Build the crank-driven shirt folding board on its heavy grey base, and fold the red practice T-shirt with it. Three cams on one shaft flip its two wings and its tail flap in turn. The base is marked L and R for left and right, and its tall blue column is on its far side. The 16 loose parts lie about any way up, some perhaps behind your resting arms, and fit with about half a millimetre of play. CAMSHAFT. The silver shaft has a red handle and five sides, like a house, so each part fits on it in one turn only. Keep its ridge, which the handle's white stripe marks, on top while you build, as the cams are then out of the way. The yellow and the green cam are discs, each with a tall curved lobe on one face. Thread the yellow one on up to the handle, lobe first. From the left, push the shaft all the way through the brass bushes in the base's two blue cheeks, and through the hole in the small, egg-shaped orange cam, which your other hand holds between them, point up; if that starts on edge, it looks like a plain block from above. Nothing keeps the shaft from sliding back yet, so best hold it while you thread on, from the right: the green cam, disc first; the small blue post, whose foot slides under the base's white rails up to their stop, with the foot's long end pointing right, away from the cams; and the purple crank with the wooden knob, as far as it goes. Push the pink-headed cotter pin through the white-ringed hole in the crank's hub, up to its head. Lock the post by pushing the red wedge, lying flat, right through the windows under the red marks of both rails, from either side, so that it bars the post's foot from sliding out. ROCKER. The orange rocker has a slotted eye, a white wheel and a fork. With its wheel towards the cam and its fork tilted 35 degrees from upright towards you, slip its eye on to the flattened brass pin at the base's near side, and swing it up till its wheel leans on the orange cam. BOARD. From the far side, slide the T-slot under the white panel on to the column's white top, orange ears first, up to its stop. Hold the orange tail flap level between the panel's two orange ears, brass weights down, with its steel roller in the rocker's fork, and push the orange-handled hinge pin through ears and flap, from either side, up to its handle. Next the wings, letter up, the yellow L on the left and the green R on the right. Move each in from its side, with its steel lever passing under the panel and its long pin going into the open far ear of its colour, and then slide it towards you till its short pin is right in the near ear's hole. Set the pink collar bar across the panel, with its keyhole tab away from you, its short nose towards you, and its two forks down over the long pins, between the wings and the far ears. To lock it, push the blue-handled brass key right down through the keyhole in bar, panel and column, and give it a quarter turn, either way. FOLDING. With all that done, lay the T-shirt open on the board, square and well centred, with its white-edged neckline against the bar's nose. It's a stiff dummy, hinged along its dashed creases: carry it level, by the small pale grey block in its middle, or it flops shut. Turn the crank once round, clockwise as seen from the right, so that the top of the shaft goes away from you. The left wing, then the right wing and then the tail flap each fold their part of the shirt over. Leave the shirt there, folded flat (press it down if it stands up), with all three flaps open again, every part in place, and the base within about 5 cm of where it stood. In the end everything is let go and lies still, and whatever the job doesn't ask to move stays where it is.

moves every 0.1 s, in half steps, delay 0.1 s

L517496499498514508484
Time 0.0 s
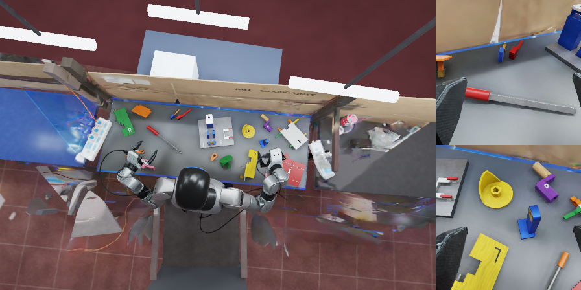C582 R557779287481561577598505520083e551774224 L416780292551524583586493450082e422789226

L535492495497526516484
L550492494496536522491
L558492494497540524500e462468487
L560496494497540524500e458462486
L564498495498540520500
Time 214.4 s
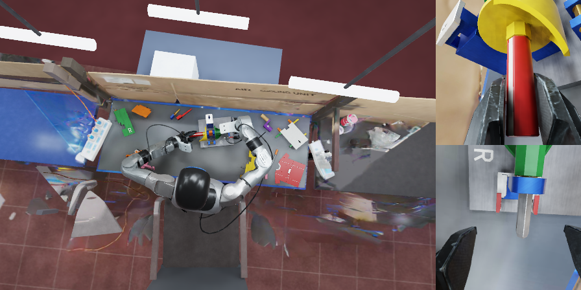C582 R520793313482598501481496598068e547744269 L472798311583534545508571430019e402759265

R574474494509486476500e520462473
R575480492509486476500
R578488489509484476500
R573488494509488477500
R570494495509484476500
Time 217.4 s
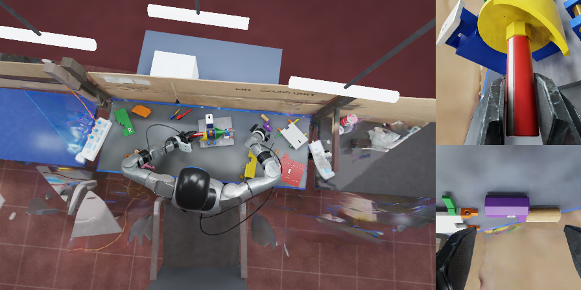C582 R558803317542577548426499567068e555745257 L472798311583534545508571430019e402759265

R518500495501506496500
R518500495501504496500
R518500495501504496500
R514500496
R512502495
R512502495
R511500497
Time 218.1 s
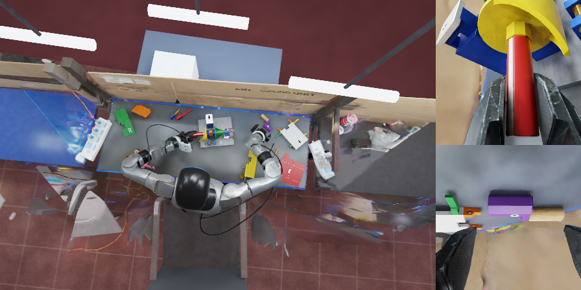C582 R559803317542577548426499567068e555745257 L472798311583534545508571430019e402759265

R511500497
R511500497
R511500497
R509500496
R509500496
R509500496
R509500498
R509500498
R507502498
R507502498
R507502498
R507502498
R515516506
R523526515
R525526515
R521524512
R518520511
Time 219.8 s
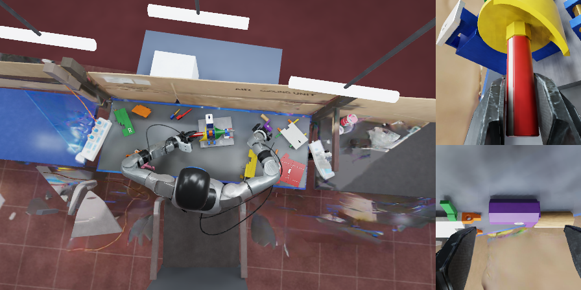C582 R563808319543577548427499568068e554748259 L472798311583534545508571430019e402759265

R514518510
R511512505
R512512503
R511512505
R509512507
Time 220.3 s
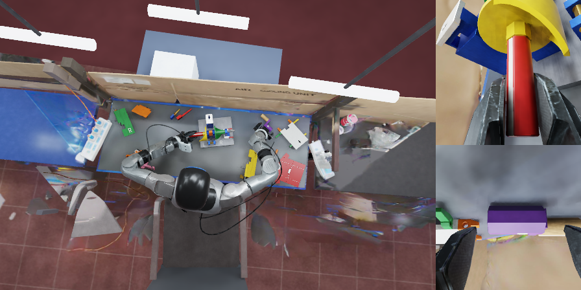C582 R565811321543577548427499568068e553750261 L472798311583534545508571430019e402759265

R511510505
R510510503
R506508502499502498460
R506504500499502498460
R504502499499502498460
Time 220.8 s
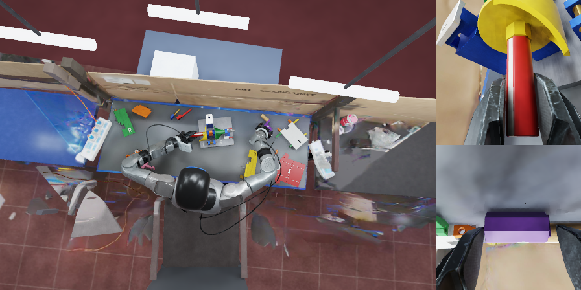C582 R566812322544576547427500568049e552751262 L472798311583534545508571430019e402759265

R502500499498500499460
R502500499498500499460
R501500498500500500460
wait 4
R502478499
R500456500
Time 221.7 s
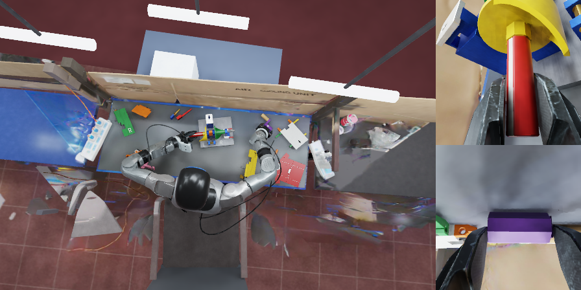C582 R566812322544576547427500568049e552750261 L472798311583534545508571430019e402759265

R491456502504508514490
R483468501508518529490
R477480500512524539490
R479482500511526541490
R477484500511526543490
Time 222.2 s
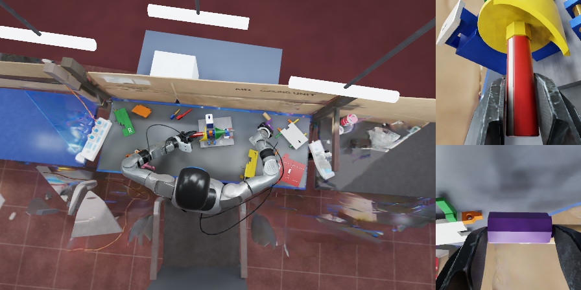C582 R565805321537581545437486576049e554747259 L472798311583534545508571430019e402759265

R477482500513526543490
R477484500512524545490
R475486501512522545490
R475486501514522546490
R475486499514520546490
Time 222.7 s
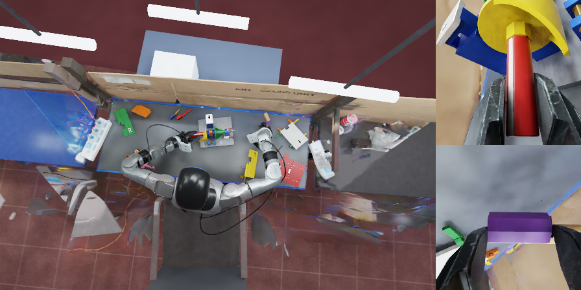C582 R561803319520587546460465585049e556746255 L472798311583534545508571430019e402759265

R472486502514520546490
R472486504514518546490
R472488504516518546490
R476488504516518546490
R476488505518518547490
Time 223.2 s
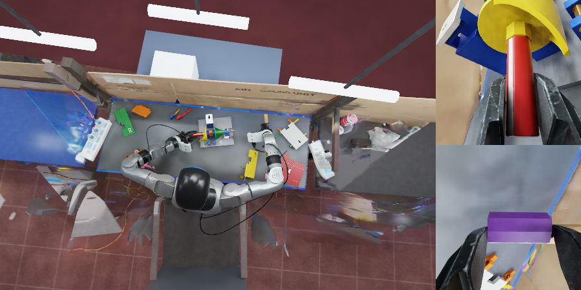C582 R558803318501586551487449585049e558746251 L472798311583534545508571430019e402759265

R477486506518520547490e506516479
R482488505518520547490e506518479
R482482513520520545490
R479478517522520546490
R483486510518520545490
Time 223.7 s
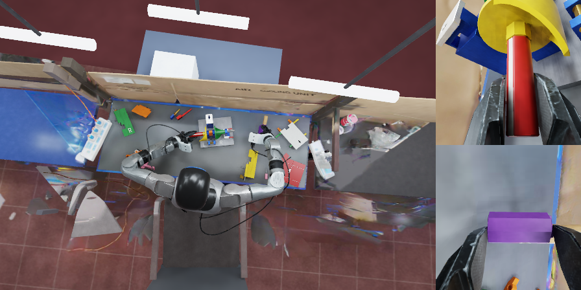C582 R554804317483578560516442580049e559749247 L472798311583534545508571430019e402759265

R483488508518522545490
R487488511518522545490
R485488510520520545490
R488488511522518546490
R493490510518512530490
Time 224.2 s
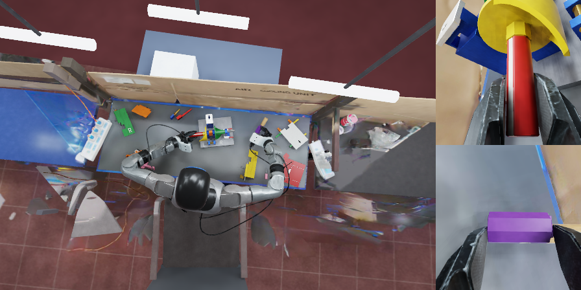C582 R551805316470564571546445570049e559753244 L472798311583534545508571430019e402759265

R499492512514506517490
R501498511509502507490
R502502507505502504490
R503504505
R501502502
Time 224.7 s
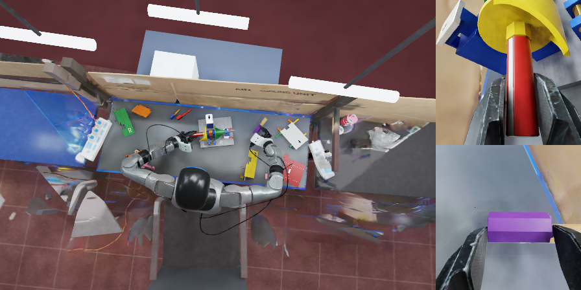C582 R551806317468559574550444566049e558756244 L472798311583534545508571430019e402759265

hold
hold
R499496502
R499496502
R499496504
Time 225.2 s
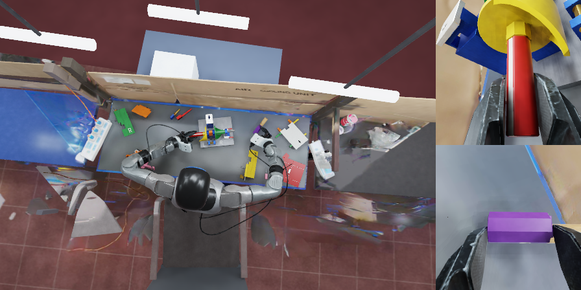C582 R551807317468559574550444566049e558757244 L472798311583534545508571430019e402759265

R499496504
R499496502
R501496502
R501496502
R501496502
R499496502
R499496502
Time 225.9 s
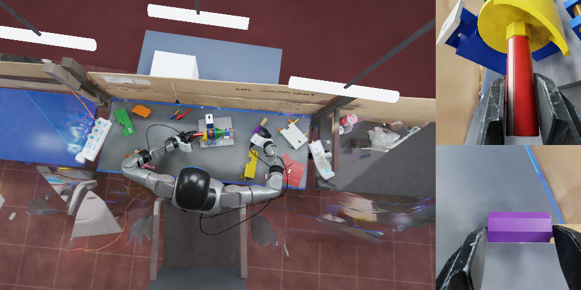C582 R551807317468558575551444565049e558757244 L472798311583534545508571430019e402759265

R499496502
R499496502
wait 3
R499504502
R500510500
R502510501
R502510499
R501512498
R500510500
R501510498
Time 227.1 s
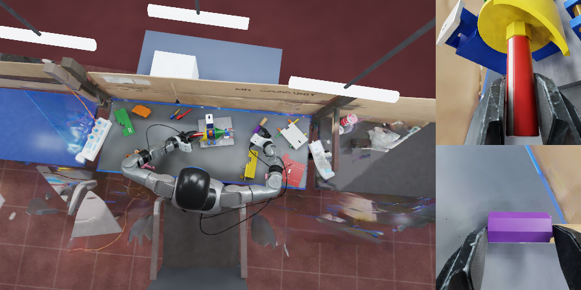C582 R551809318468558575552444565049e558758245 L472798311583534545508571430019e402759265

R501506498
R499504498
R499504498
R501504498
R501506498
R501506498
R499504498
R499504498
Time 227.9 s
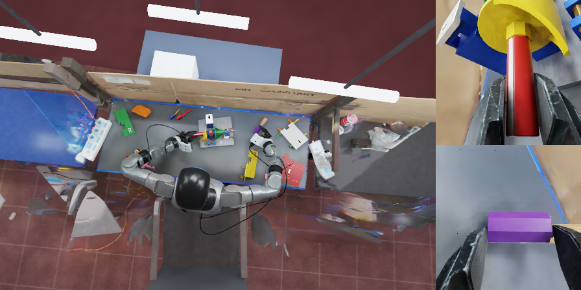C582 R551809318468558575552444565049e558759245 L472798311583534545508571430019e402759265

R499504498
R499504498
R499504498
R499504498
R499504498
R499504498
R499504498
R499504498
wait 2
R500500500500500500514
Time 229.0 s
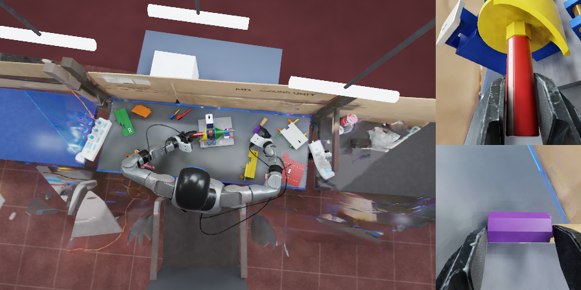C582 R551809318468558575552444565049e558758244 L472798311583534545508571430019e402759265

R500498500500500500512
R505490489500500500510
R510480478
R516470465
R513460462
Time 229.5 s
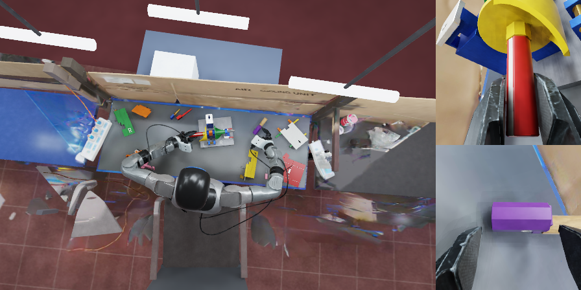C582 R553807313469560574550444566059e559756243 L472798311583534545508571430019e402759265

R509466476500490494485
R498476493499478483485
R493488502495470476491
R500494500492470469500
R503498497490470468500
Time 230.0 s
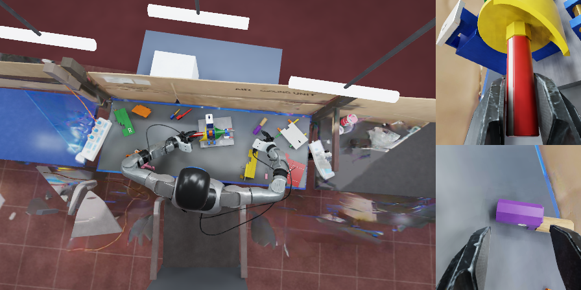C582 R553803310465565567533441574044e560751241 L472798311583534545508571430019e402759265

R501498496490470468500
R501498498490470468500
R501498498489470468500
R502498501489472466500
R498500501490472468500
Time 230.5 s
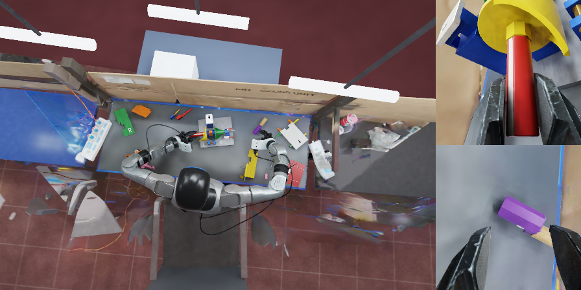C582 R552802310468578554499443582044e559749245 L472798311583534545508571430019e402759265

R496500501490472468500
R493500502490470468500
R493500504489470466500
R493500504489472466500
R494500505491472466500
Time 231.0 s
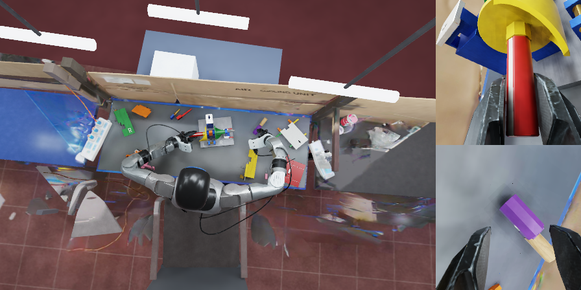C582 R550801311478588541467453582044e558747249 L472798311583534545508571430019e402759265

R496500505491474466500
R496502505492474464500
R494500507492474464500
R496500507492474464500
R497500510492476464500e489510524
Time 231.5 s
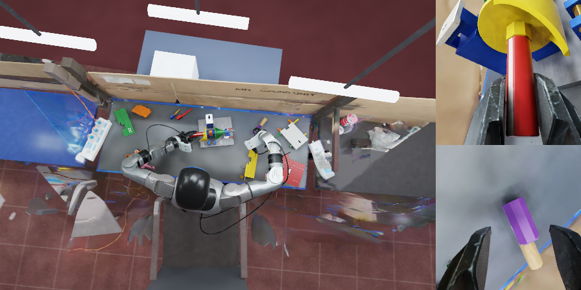C582 R549802312493595532441471575044e557747254 L472798311583534545508571430019e402759265

R498502508490476462500e489512524
R497498512492476462500
R499496512493478460500
R499498512493480460500
R498500508497488474500
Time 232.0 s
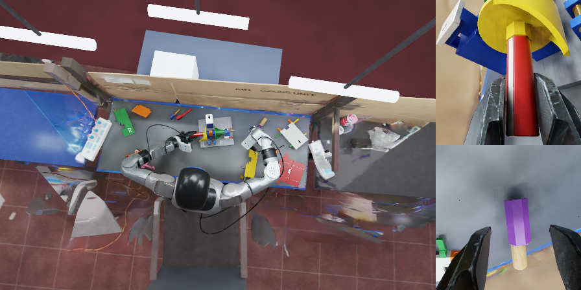C582 R548803313515596525423495564044e554748259 L472798311583534545508571430019e402759265

R500496506500494485500
R503494505
R503496505
R498494506
R498494508
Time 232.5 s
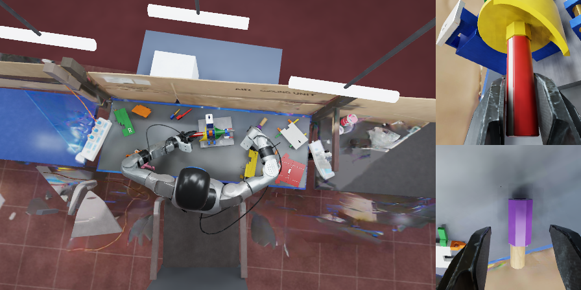C582 R548803313520595524422501562044e553749261 L472798311583534545508571430019e402759265

R498494508
R500494506
R498494506
R498494508
R500494508
R500494506
R498494506
R498494508
R500494506
R500494506
R500494508
R500494506
R498494506
R498494508
R498494508
R498494506
R498494508
R498494508
R500494506
R503512511
R506526516
R510532515501498498500
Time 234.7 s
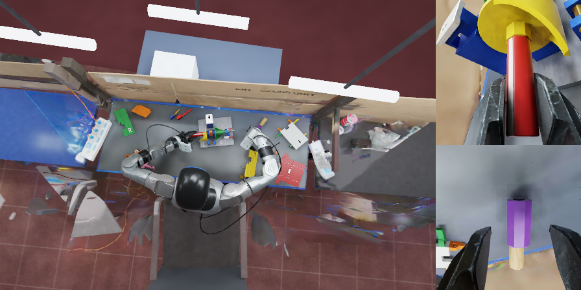C582 R548806314520595525421501562044e553750261 L472798311583534545508571430019e402759265

R511530512
R512526510
R508520509
R507512506
R505510506
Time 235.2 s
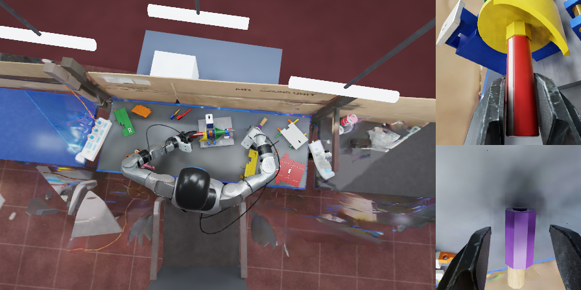C582 R550811316521595525421501561044e551752263 L472798311583534545508571430019e402759265

R503512505
R505514506
R505514506
R505512506
R503508505500500500460
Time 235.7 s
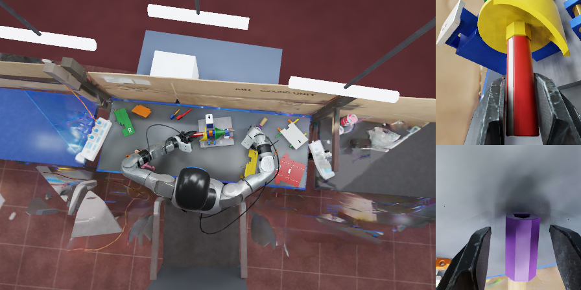C582 R550813316520595525421501561044e550753264 L472798311583534545508571430019e402759265

R501502502500500500460
R501500502501500498470
R499500502502500499477
R499500502502500499477
R499498502502500501477
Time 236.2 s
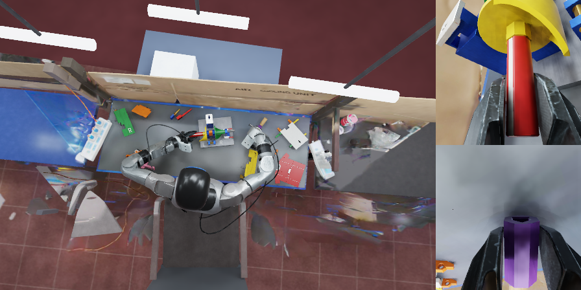C582 R551814316521595525421501561024e550753264 L472798311583534545508571430019e402759265

hold
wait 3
R500478500
R500456500
R485444500495512509490
R468446503492524521490
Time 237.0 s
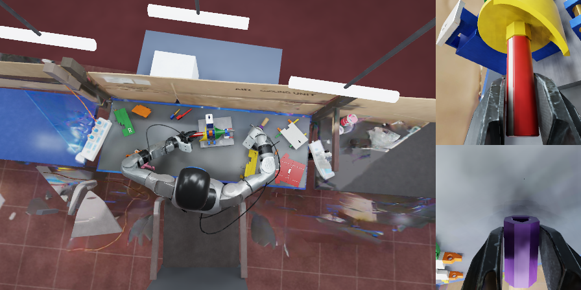C582 R552809316522595523422502563024e551752264 L472798311583534545508571430019e402759265

R462458502490534528490
R464466502489538530490
R465472505490538528490
R463476506488538528490
R462480503488538528490
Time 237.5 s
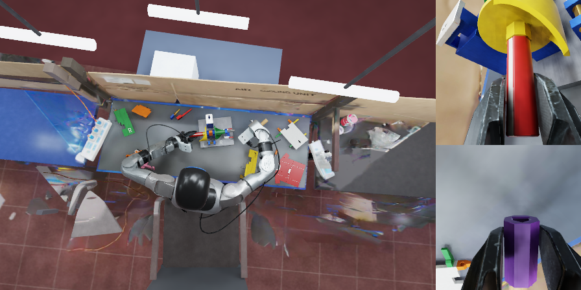C582 R545803315508599510441497581024e549750266 L472798311583534545508571430019e402759265

R460484503490538528490
R458488502490538528490
R453490503488538528490
R449492502488538528490
R452490501488534526490e493490510
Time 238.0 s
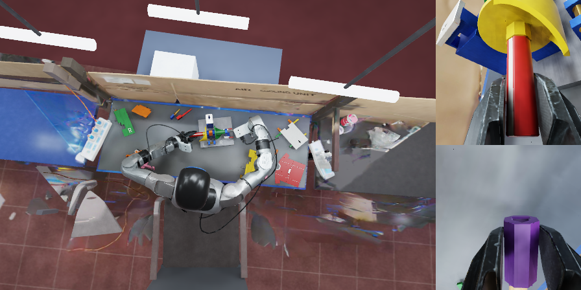C582 R537801315491600500467497594024e547751269 L472798311583534545508571430019e402759265

R460490501492526521490e496486507
R465494498492518514490
R469496499495514511490
R472494502497512510490
R472492502497510510490
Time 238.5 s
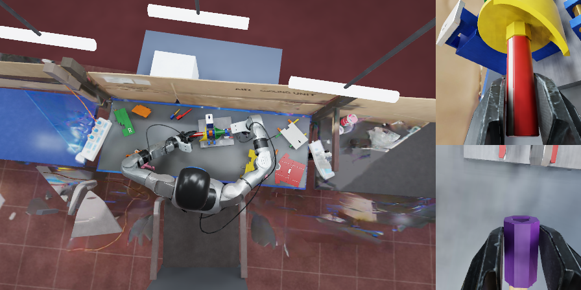C582 R531801314481598497483500599024e546750270 L472798311583534545508571430019e402759265

R474492503497508510490
R474490503497508510490e496484505
R474490503500508508490e496482505
R480492503498506506490
R488498499
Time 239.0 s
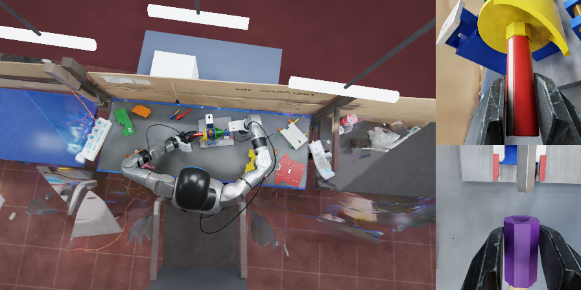C582 R527800314476597496489501599024e546749270 L472798311583534545508571430019e402759265

R491496504
R493494504
R494494505
R494494505
R494494505
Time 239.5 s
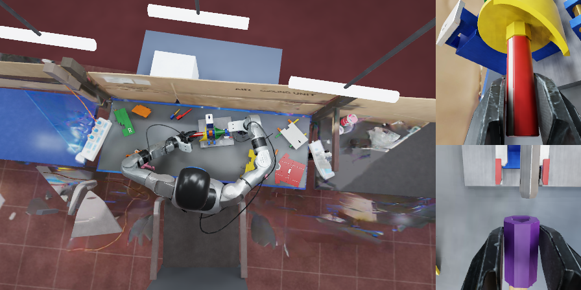C582 R526800314475597496490502599024e546749270 L472798311583534545508571430019e402759265

R494494505
R494494505
R494494505
R494494505
R493494504
R493494504
R494494505
R494494505
R495494503
R495496503
R497496503
R497496503
R497496503
R495496503
R495496503
R495496503
R495496503
R495496503
R495496503
R493494504504500501490
R490492505
R490492505
R493492504501498502490
R491494502
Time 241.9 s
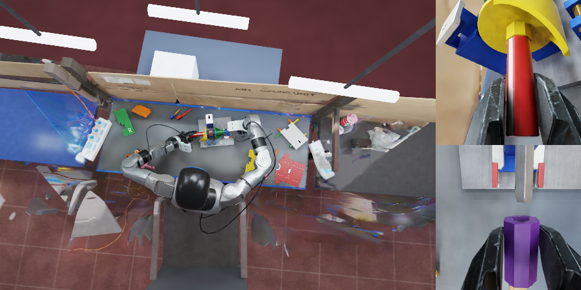C582 R526800315475597497490501599024e546748270 L472798311583534545508571430019e402759265

R491496502
R493496504
R493496504503500503490e499484502
R491496504e499484502
R494498500
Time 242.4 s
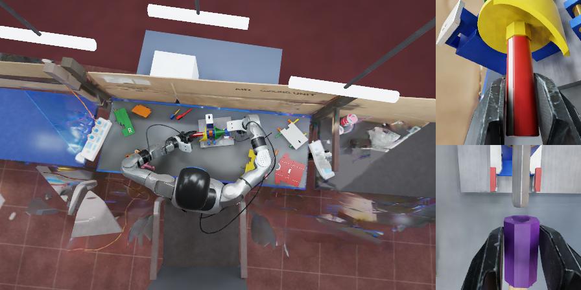C582 R525799315474597498490499599024e546748270 L472798311583534545508571430019e402759265

R493502496
R496498499
R496498501
R496498501501500502490
R496498501
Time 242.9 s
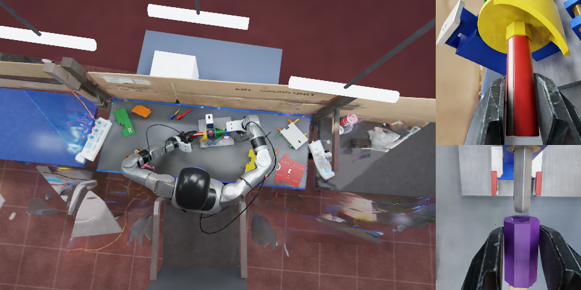C582 R524799315474596498489499599024e546747270 L472798311583534545508571430019e402759265

R494498500
hold
hold
R498500499
Re499488502
Re499488502
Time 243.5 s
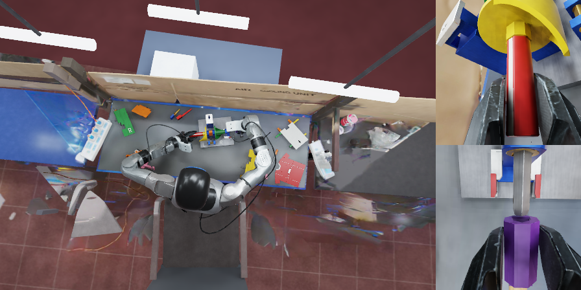C582 R523799315473596499489499599024e546746270 L472798311583534545508571430019e402759265

hold
hold
hold
hold
hold
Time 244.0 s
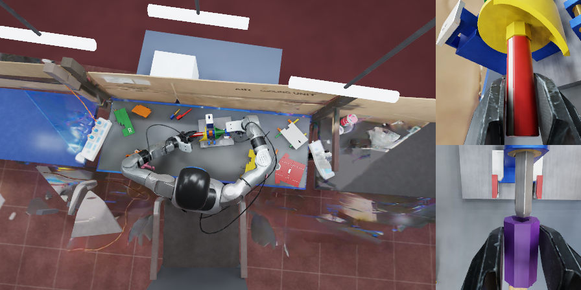C582 R523799315473596498489498599024e546745270 L472798311583534545508571430019e402759265

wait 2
R498500501
R494500500
R494500500
R492500500
R492502498
R490502497
R490502497
R492502500
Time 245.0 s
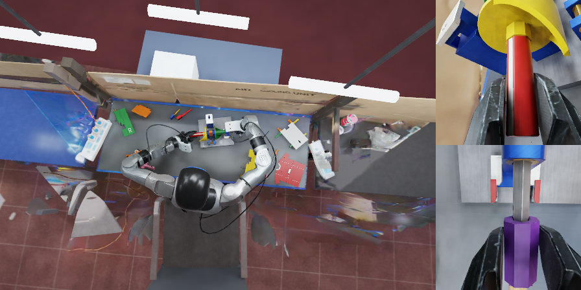C582 R522799314473596499489498599024e546745271 L472798311583534545508571430019e402759265

R492502500
R492502500
R492500500
R492500500
R488500499
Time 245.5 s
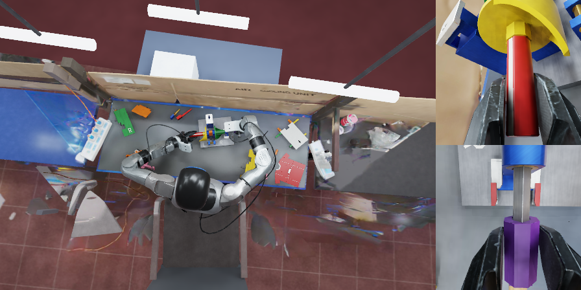C582 R521799314473596498489499599024e545745271 L472798311583534545508571430019e402759265

R484500497
R482500499
R482500499
R480500498
R480500498
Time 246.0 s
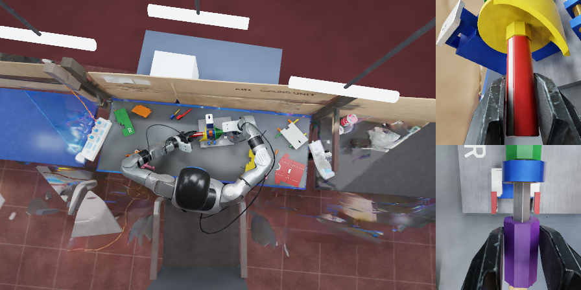C582 R519799314473596498490499599024e545745271 L472798311583534545508571430019e402759265

R480500498
R482500499
R482500499
R482500499
R482500499
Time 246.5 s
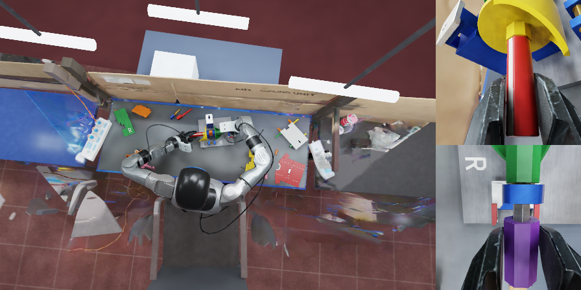C582 R515799314473596498490499599024e544744272 L472798311583534545508571430019e402759265

R484500499
R485500500
R485500500
R482500499501498502490
R480498498501496504490
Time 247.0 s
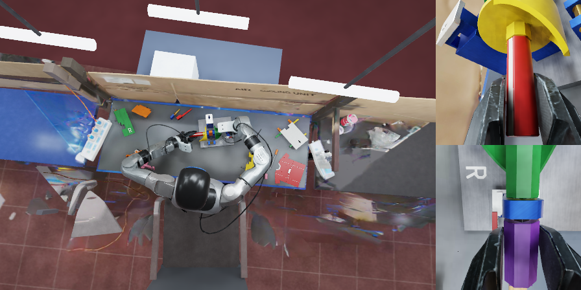C582 R513799313473596498490499599024e544744272 L472798311583534545508571430019e402759265

R479498500501494504490
R482498499501494504490
R482498499501494504490
R487500501501496502490
R492500500
R498500501502500501490
R502500501
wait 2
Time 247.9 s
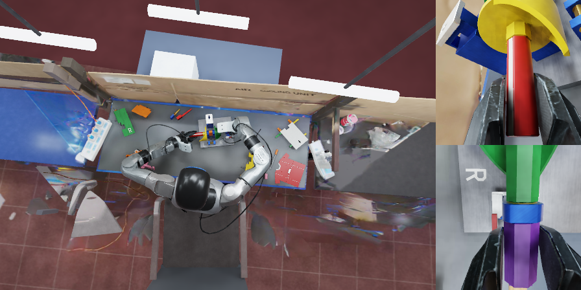C582 R513799313473596499490498599024e544744272 L472798311583534545508571430019e402759265

hold
hold
R500502500498500499490
R501504498
R501504498498500499517
R500502500500500500517
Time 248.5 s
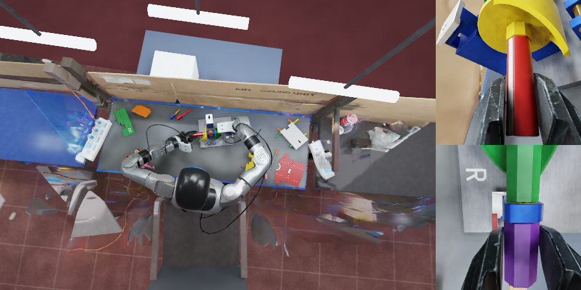C582 R513799313473596499489498599025e544744272 L472798311583534545508571430019e402759265

R504488499500500500514
R508472500
R513452499
R511442499
R516448503504508514492
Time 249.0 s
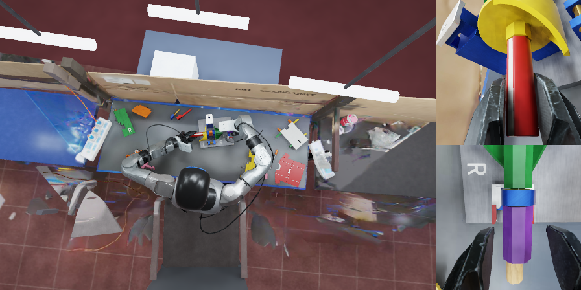C582 R516792314473596500490497600039e546742270 L472798311583534545508571430019e402759265

R519456507511514528492
R523464500512518539495
R525468493511518541500
R536472475509520542500
R541478460508518544500
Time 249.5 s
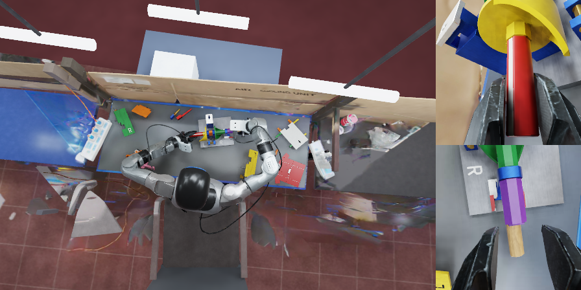C582 R525785313452587512508490599032e553740261 L472798311583534545508571430019e402759265

R517484470506508531500
R514490465505504524500
R524496453502506521500
R541502437499512525500
R520498460501506519500
